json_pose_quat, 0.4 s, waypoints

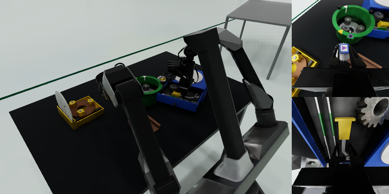R 305 -134 67, 2 -1 -100, 37 -93 1, 22. L 452 126 124, 43 -72 -54, -86 -51 -1, 24. Camera -218 593 694, 61 -53 -59, -66 -75 0
{"right": {"position": [0.305, -0.134, 0.067], "rotation": [0.006, 0.982, 0.190, 0.009], "gripper": 0.022}, "left": {"position": [0.452, 0.126, 0.124], "rotation": [0.234, 0.761, -0.437, 0.418], "gripper": 0.024}}

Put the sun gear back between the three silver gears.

{"right": {"position": [0.303, -0.132, 0.112], "rotation": [0.006, 0.982, 0.189, 0.011]}, "left": {"gripper": 0.000}}
